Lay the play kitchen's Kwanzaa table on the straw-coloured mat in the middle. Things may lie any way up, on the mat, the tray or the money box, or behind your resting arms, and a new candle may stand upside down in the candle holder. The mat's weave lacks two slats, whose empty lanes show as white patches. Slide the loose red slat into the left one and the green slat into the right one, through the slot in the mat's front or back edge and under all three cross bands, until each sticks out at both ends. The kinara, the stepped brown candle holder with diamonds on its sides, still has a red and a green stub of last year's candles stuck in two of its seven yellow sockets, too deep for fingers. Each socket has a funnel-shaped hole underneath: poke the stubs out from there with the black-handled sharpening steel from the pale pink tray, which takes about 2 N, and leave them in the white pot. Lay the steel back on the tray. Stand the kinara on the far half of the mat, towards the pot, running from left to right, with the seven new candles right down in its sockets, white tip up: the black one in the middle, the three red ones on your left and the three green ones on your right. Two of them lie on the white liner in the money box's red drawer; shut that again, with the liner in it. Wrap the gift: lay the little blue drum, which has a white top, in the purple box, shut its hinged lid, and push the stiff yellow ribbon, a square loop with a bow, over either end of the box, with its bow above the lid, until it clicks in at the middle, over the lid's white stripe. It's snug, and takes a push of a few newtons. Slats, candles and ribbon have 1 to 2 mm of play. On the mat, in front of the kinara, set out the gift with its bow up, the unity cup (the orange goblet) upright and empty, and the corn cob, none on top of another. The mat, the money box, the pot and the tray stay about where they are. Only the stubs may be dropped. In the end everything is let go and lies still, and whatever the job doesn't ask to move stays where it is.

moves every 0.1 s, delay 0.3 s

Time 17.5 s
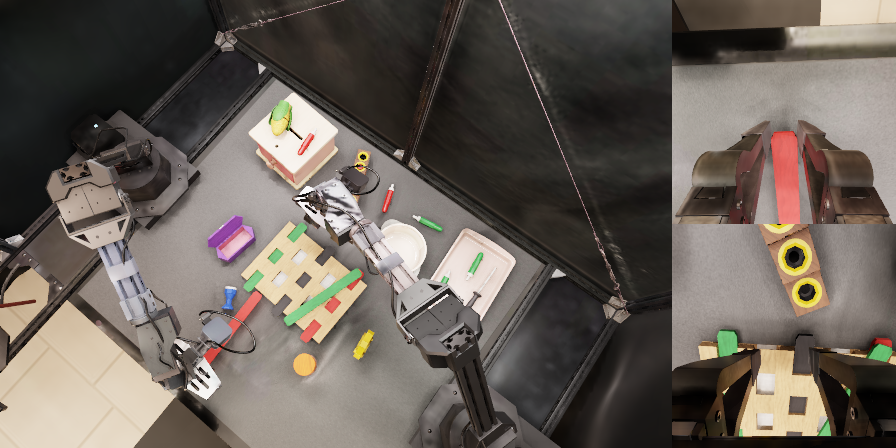C573 R490767327496600494422501563037 L423775251499600500424499564021

R491494501502500502500 L498502497
R491491501502500502500 L498501497
R492490500 L498501497
R492489500 L498500496
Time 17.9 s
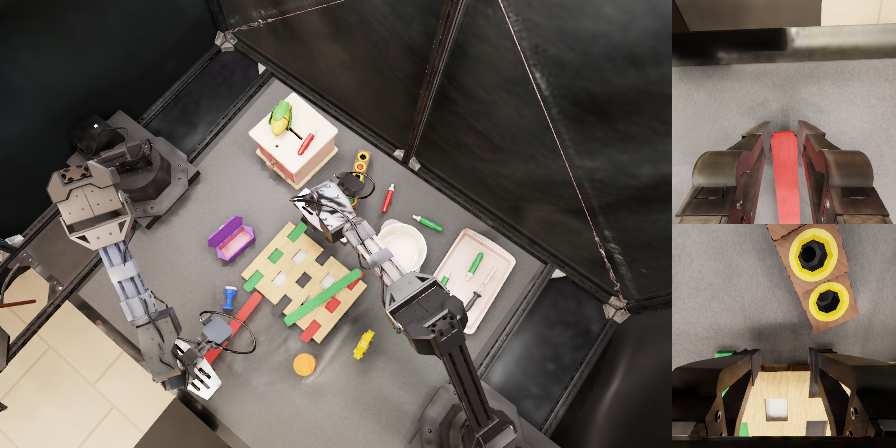C573 R489774328496600492424502565037 L423775251499600500423499564021

R492488500502499502500 L499500498
R493489500
R494492500
R495495501
